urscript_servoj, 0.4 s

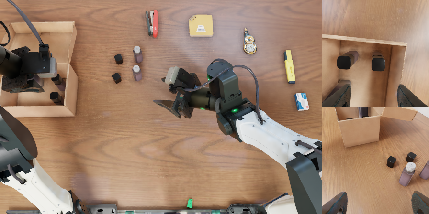R joints 27 94 43 20 -40 -22, 322 28 147, 31 87 -38, 94 -33 2, 62. L joints 22 116 108 -90 17 109, 343 350 167, 1 -31 -95, -99 -10 2, 46. Camera 22 30 886, 33 0 -95, 0 -100 0
servoj([0.4745, 1.6358, 0.7519, 0.3540, -0.7008, -0.3775]) # right
rq_move(81) # right
servoj([0.3788, 2.0268, 1.8882, -1.5646, 0.2952, 1.9017]) # left
rq_move(126) # left

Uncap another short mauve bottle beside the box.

servoj([0.5413, 1.7226, 0.8268, 0.3612, -0.7167, -0.4167]) # right
rq_move(77) # right
servoj([0.3930, 2.0198, 1.7803, -1.4837, 0.2878, 1.9844]) # left
rq_move(128) # left
